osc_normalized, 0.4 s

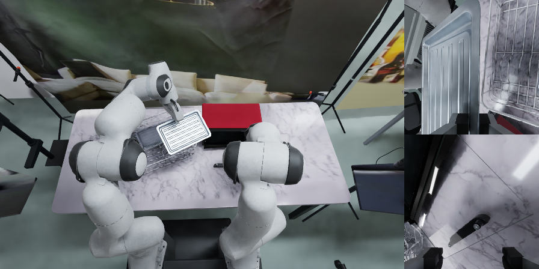R 374 -262 90, 14 58 -80, -69 -52 -50, 54. L 516 65 299, -47 -21 -86, 76 40 -51, 7. Camera -113 -40 1241, 50 -2 -87, -4 -100 0

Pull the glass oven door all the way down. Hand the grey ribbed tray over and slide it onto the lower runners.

[0.045, -0.103, 0.229, 0.056, -0.205, 0.171, -0.37, -0.069, -0.151, -0.025, -0.038, 0.084, 0.017, 1.00]
